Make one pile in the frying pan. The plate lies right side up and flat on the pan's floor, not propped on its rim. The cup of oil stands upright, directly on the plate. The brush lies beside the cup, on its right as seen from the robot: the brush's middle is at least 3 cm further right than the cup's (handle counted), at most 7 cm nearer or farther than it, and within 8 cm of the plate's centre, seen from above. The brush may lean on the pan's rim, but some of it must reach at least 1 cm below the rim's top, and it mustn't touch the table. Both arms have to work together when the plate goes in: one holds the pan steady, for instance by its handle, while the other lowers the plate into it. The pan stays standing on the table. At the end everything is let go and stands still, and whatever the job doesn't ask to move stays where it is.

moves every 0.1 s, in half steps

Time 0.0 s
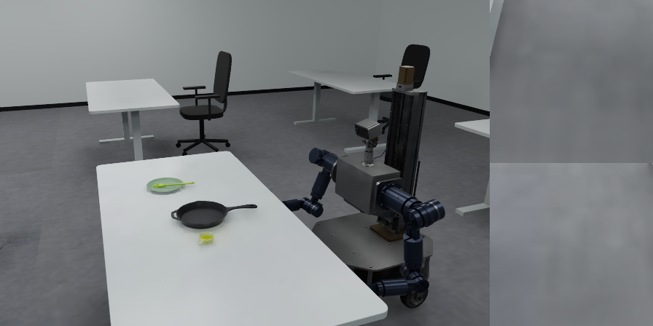C520 R480830799430565471462501593091e595792853 L578847611434569470461503592091e696795657 E500521

B500500498 E500655
R498500504 L500500494 E500655
R498500506 L500500494 E500611
R500500504 L500498496 E500540
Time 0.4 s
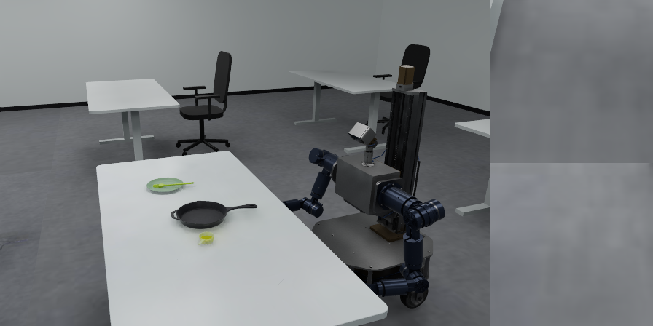C520 R480830799430565471462501592091e595792853 L578847611434569470461502592091e696795657 E500547

L500498496 E500506
L500500496
hold
R512480507498500504460 L503474503498500504465
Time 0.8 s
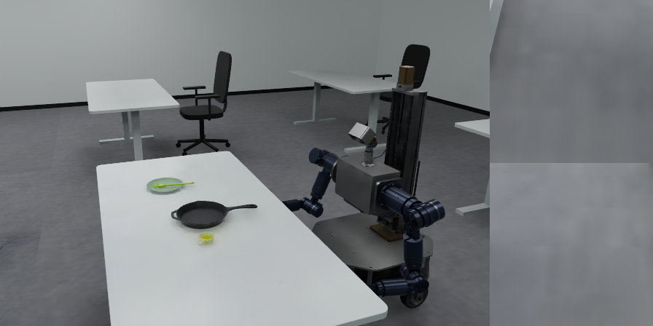C520 R481829799430565470462501592082e596792854 L578846611433568470461502592083e696795658 E500548

R528460512497500507460 L505448509497500507465
R542442518496500509460e531502554 L508426516495500511482
R552428520495500511470e533498570 L510410522496502514500
R555424525496498514484 L512404523496502516500
